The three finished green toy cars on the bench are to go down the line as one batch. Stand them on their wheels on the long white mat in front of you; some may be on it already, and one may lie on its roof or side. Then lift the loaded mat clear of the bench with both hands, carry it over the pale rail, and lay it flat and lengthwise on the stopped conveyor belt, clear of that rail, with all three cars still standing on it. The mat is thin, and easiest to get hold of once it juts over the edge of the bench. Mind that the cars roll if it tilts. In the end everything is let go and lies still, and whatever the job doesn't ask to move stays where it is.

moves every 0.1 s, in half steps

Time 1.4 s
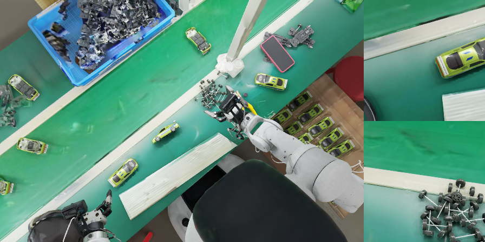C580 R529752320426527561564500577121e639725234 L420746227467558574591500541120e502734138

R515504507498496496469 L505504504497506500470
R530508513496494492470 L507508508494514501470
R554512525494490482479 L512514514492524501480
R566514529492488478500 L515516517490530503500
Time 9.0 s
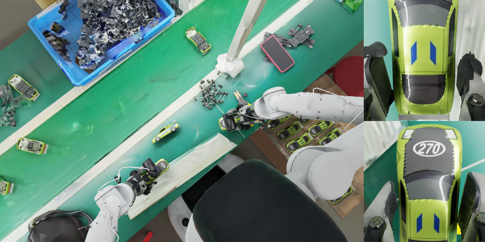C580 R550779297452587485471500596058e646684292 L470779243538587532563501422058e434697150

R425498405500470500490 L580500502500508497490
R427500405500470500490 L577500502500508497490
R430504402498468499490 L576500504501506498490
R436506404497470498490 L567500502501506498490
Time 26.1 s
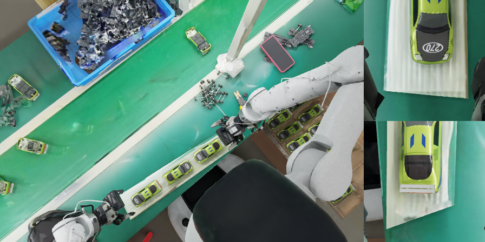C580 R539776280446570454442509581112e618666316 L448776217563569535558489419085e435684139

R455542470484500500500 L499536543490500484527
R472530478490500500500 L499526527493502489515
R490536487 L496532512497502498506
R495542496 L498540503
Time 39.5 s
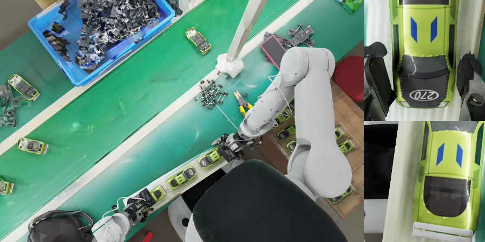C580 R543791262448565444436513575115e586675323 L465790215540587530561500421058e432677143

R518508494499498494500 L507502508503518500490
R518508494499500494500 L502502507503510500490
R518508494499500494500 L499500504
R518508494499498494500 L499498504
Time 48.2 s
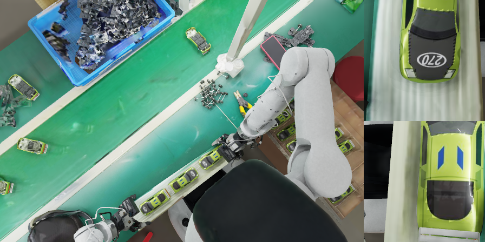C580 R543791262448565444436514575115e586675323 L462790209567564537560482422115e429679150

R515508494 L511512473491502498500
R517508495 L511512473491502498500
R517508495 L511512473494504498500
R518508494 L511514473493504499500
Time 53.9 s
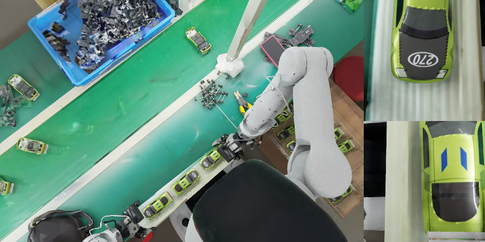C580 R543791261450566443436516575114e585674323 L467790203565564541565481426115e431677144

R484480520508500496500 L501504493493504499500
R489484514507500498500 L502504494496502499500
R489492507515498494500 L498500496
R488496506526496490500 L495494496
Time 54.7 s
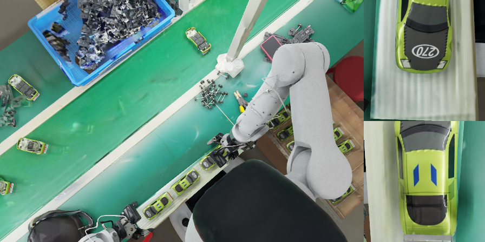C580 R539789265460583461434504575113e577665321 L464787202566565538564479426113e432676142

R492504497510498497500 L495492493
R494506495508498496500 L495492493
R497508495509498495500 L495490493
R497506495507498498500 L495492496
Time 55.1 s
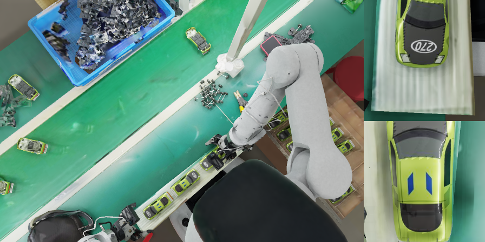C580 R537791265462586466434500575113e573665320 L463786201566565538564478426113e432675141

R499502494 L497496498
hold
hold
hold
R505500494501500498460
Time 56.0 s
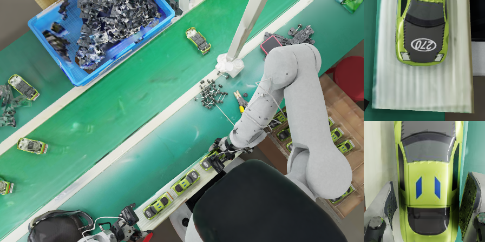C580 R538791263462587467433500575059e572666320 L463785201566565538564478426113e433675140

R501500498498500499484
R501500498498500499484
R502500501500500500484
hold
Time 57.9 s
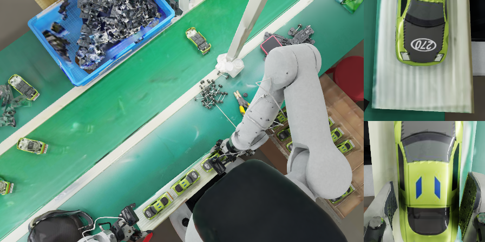C580 R539790261462587468434499576059e572666320 L463785201566565538564478426113e433675140

R507506485
R501502488
R497500498
hold
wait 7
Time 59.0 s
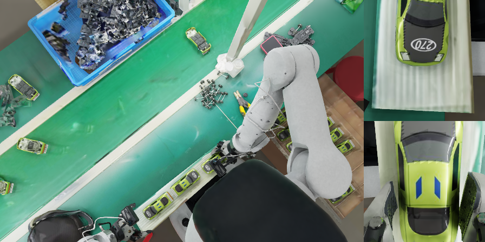C580 R540791260462587468435500576059e572668320 L463785201566565538564478426113e433675139

R500500500500500500540 L499500494502500507500
R500500500500500500540 L499500489506498512500
R506492505492500504540 L497500485512496517500
R514486511485500509527 L497500478516494522500
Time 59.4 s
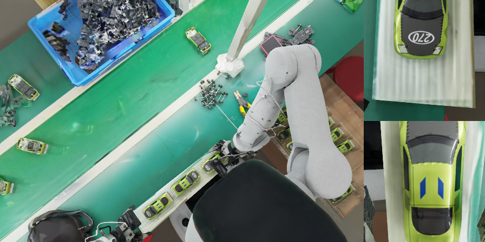C580 R541789259460584463435502576103e575667321 L462785198559569543566490426113e437673133

R527478531482504514513 L497498472516492525500
R534470537475506519505 L498496470517492526500
R545474543487508523500 L498498470519492528500
R554480545500508523500 L501500470517490526500
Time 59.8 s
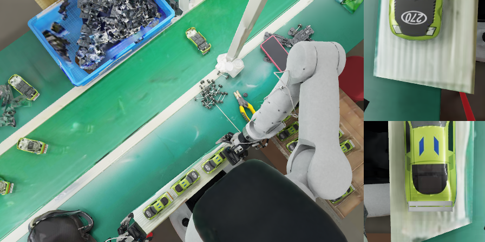C580 R547784265447572455436502577111e588664322 L461785193541573555569514429113e447670121

R552490528516508518500 L500500467517490526500
R544502522530510516500 L502498466517492526500
R542504505532510515500e541526499 L501500463516492525500
R546506503531510512500 L502500466517492526500e517482488
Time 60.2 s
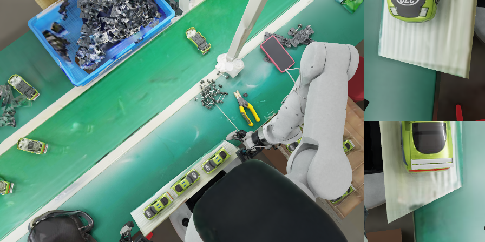C580 R555783270435571474443476578111e597667322 L459784188523571567568538437113e455668114

R543506503533510513500 L502502468517492526500e504488498
R544506502531508512500e549550496 L508506468514494524500
R544508496530508511500e577554487 L510510477516492525500
R539508502533512513500 L513514487516492525500
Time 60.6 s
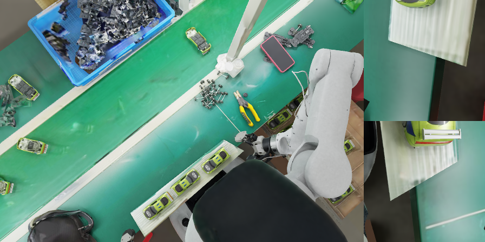C580 R562784271426567495450451572111e610676319 L459785184505563577561559447113e453668116

R524512499533512513500 L520516498516494525500
R512514497532512515500e702542382 L522518504515496527500
R499516492533512516500e786532234 L528520504513498525500
R498520503539518515500e734546208 L537524508511498521500e520568488
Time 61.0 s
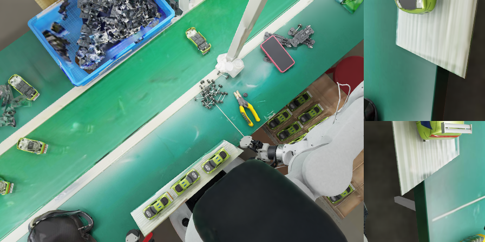C580 R565786269421560510458433562111e641684298 L462787186494556583551573454113e440677129

R483514505530516513500e635548286 L521516499515492520500e553554445
R472518493529516515500e567568324 L519516502522488530500e589568420
R474514495532512518500 L516518500526484538500e626578395
R490512497521508509500 L506516489523482536500e627566396
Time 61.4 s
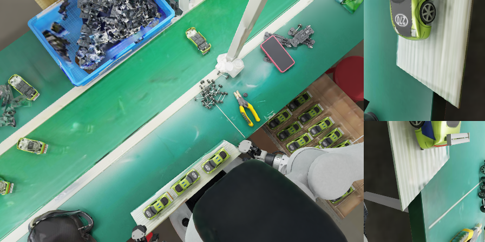C580 R562789268417548528470418549111e657694265 L467788191495549587546578459113e443684127

R492510497519508508500 L494516475522476543500e653566383
R488508496523506510500 L481516460521470547500e675560378
R491512493520506510500 L466516446517468549500e688550381
R490510500526508513500 L452516432515464555500e728548381
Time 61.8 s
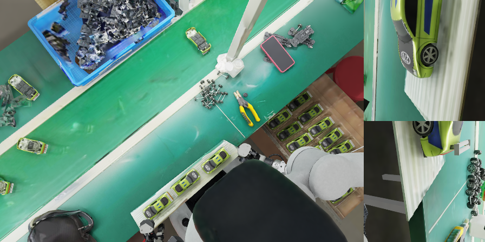C580 R560790267415536538478410536111e656702252 L472789198489533594539588473113e457695119

R492510504532510515500 L442518421515464558500e771550395
R492510507533510513500 L441518416511466557500e802554430
R493508509533508513500e461548411 L443522414508466552500e821562483
R495506509526508513500e434534344 L453524417502470542500e781560528
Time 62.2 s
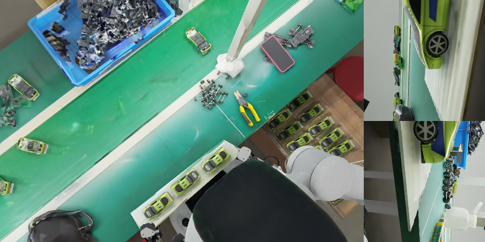C580 R557791267413517547489402516111e650710235 L468789196472514595516598490113e494706110

R500506510519508508500 L466524430499476530500e724558564
R512506514512510501500 L477516454497482513500e614532549
R510506513504508498500 L482502484499490504500
R502502504 L492498497
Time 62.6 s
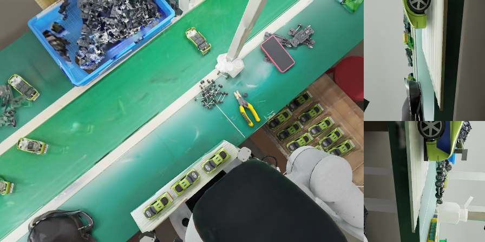C580 R558792269415512552492401509111e640713215 L465791189463512592508599491113e518712117

hold
hold
hold
R500498500500500500460 L498500499500498500460
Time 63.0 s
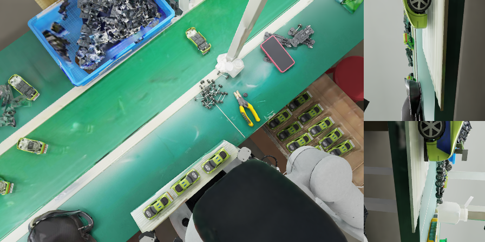C580 R558792269415512552492401509106e639713215 L464791189463511592508599491108e518712117

R500498500500500500460 L498500499500498500460
R500500500500500500460 L500500500500500500460
R500500500500500500460 L501502498500500500460
R499500502500500500460 L501502498500500500460
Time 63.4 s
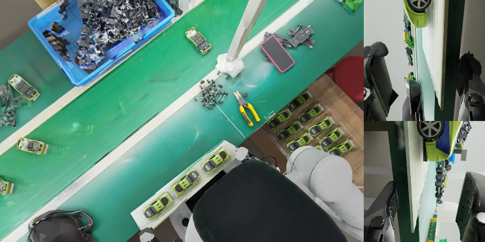C580 R558792269415512552492401509055e639713215 L464791189462511592508599491057e518712117

R499500502500500500460 L500500500500500500460
R500500500500500500461 L502500501500500500460
R500498500500500500474 L502500501500500500473
R499498502502500501491 L500500500500500500491
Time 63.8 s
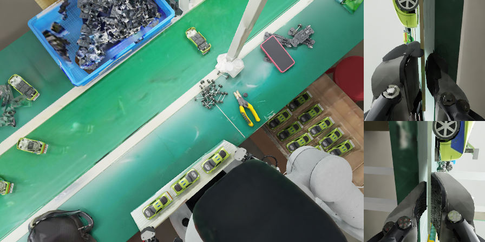C580 R558792269415513552491401510003e639713215 L465791189463512592508599491002e518712117

hold
hold
hold
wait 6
R499480502 L499480502
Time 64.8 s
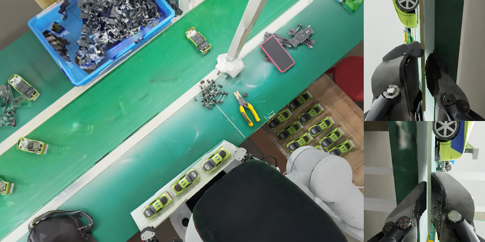C580 R558792269415512552492401509003e639713215 L464791189463512592508599491002e518712117

R496460505 L496460505503500502499
R496434505503500502498 L495432506505500504499
R495418506505500504498 L494416508505500504499e541456489
R481416521 L480412522e542464498
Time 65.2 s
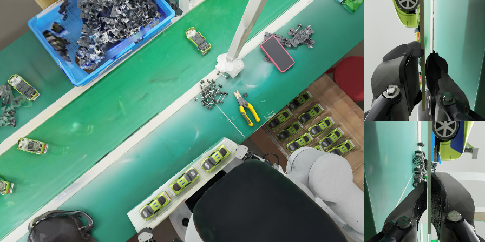C580 R556778271415509552494400506003e641706211 L463778191462509592507600493002e523705114

R470420535500500503498 L467416535503500505499
R450442557e487506487 L447438560503500505499
R436468575e475538496 L434466578
R425478586 L422476589
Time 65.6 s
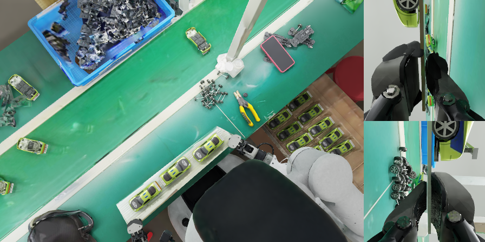C580 R546770283415509552494400507003e639708211 L452769203462509592506600493002e523706116

R421480591 L421478591
R421482591 L421482591502500501499
R421482591502500501498e487574571 L421484591
R421482591e488570587 L420482592
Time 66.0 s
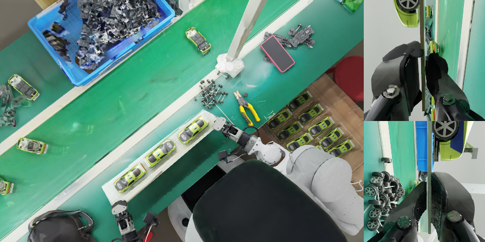C580 R533768298415510552493401508003e635720218 L439768218462509592507599493002e515717120

R421484591 L420482592
R421486591500500500498 L421484591500502503499e414548534
R421486591e465558600 L421484591e408542537
R421488591e466550611 L421488591500500500499
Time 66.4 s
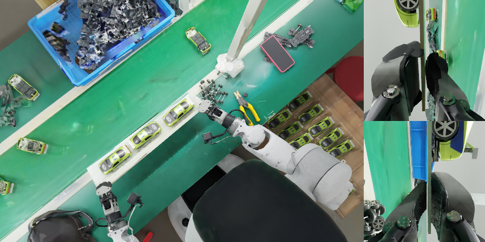C580 R515766318415510552493401508003e628735237 L422766238462510592507599492002e498728129

R421492591500500497498 L421494591
R425498586497500498498 L425498586497500498499
R430502582497500498498e446526592 L427500583496500499499e415522560
R434512578494500495498e449518594 L431508578494500498499e417514560
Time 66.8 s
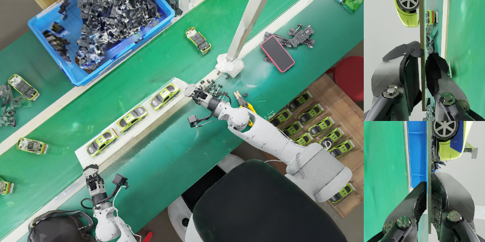C580 R501768334415514551490401512003e617742255 L408767255462514592510599489002e484734141

R435514576495498493498 L432516576494500495499
R436518575494500495498 L435520573492500494499
R436522575492500494498 L435522573492500494499
R440524570491500493498e433496572 L437522570492500494499
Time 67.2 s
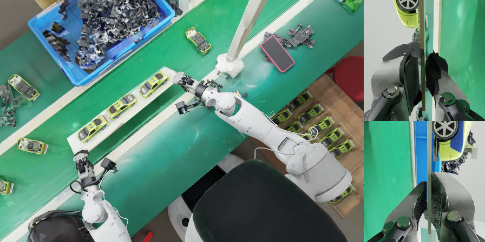C580 R489773348416521550486403517003e604744268 L396772269464521591515598483002e472736155

R443522570491500493498e436490572 L440522567492500494499e437488577
R456524552493500492498 L455522551492500494499e449486559
R469524537493502492498 L467524535491500495499
R481528521492502494498 L478526521491500495499
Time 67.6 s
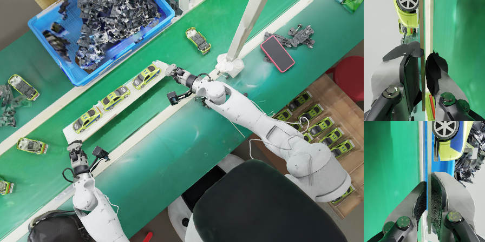C580 R482778357417528549481404522003e594742277 L388777278465528589519596478002e463734167

R488528516492500494498 L485528516494500495499
R491532511492500494498 L490530510494500495499
R494532508492500494498 L492532507492500494499
R495534506492500494498e486492517 L492532507492500494499
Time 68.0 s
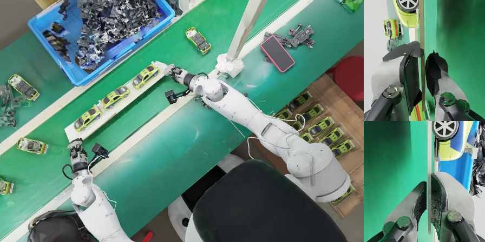C580 R480784359419534547477407527003e590742280 L387784280466534588523593473002e461733172

R494532508492500494498 L492532507492500494499
R498518506497500495498 L495518503
R499504504 L496504502
R500502500
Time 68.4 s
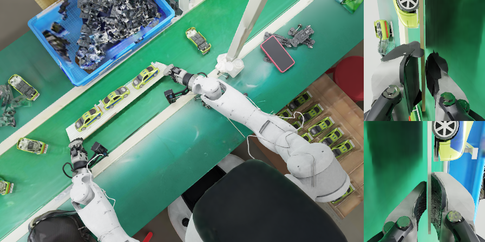C580 R479787360419537546474408529003e588741282 L386787281467537587526592471002e460732175

hold
hold
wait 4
R503504500494500495526 L501504496495500496527
R505508497489500491526 L504508495489500491527
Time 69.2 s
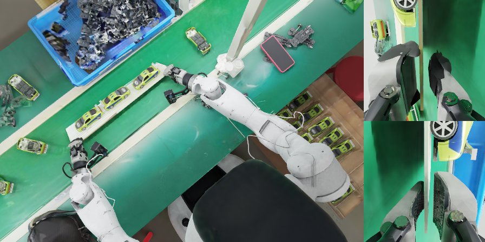C580 R480788359421541545472410532016e588740282 L386788280468540586528591468016e459732175

R505508494484500488520 L505510494484500488520
R506510492481500485500 L509510495482500484500
R509506492483500486500 L512506491484500485500
R510506490486500489500 L513504490486502489500
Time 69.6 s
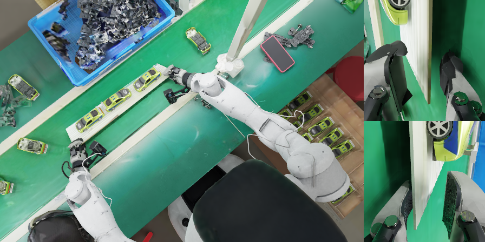C580 R481791357426554539463418543028e588740283 L387791278472554580537583457027e458731174

R513508487489500491500 L514506488489502491500
R514508486491500493500 L516508487492500491500
R518508481494500495500 L521508483495500493500
R520508478 L520506480
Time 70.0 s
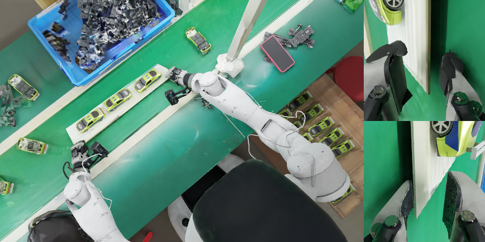C580 R483791355428559537459422547028e589740283 L390792276475559577540578453027e458731172

R521508476 L520504478
R521508476 L520502478
R523496475 L520486478
R521480473 L520470478
